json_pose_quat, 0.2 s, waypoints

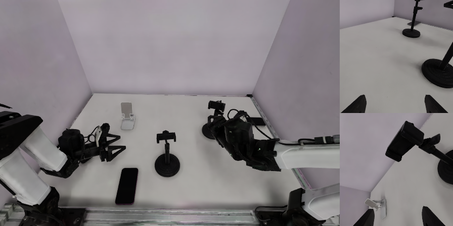R 296 -167 202, 94 19 -27, -12 -55 -83, 57. L 272 225 99, 51 -84 -21, -84 -53 9, 70. Camera -175 8 661, 75 0 -66, 1 -100 1
{"right": {"position": [0.296, -0.167, 0.202], "rotation": [0.350, -0.729, 0.319, -0.495], "gripper": 0.057}, "left": {"position": [0.272, 0.225, 0.099], "rotation": [0.334, 0.693, -0.351, 0.534], "gripper": 0.070}}

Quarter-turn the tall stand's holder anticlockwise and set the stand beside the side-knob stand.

{"right": {"position": [0.292, -0.138, 0.224], "rotation": [0.399, -0.688, 0.375, -0.476], "gripper": 0.056}, "left": {"position": [0.256, 0.196, 0.114], "rotation": [0.383, 0.635, -0.418, 0.525]}}
